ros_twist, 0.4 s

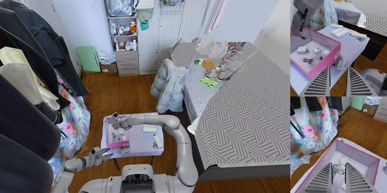R 568 222 177, 48 40 -78, 62 -78 -1, 34. L 315 229 162, 52 -56 -64, -73 -68 0, 45. Camera -120 -16 1281, 68 -4 -73, -4 -100 1

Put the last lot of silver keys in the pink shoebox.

right_twist: {linear: {x: -0.025, y: 0.062, z: -0.210}, angular: {x: 0.01, y: -0.06, z: 0.14}}
right_gripper: {position: 0.027}
left_twist: {linear: {x: 0.000, y: 0.000, z: 0.000}, angular: {x: 0.00, y: 0.00, z: 0.00}}
left_gripper: {position: 0.046}
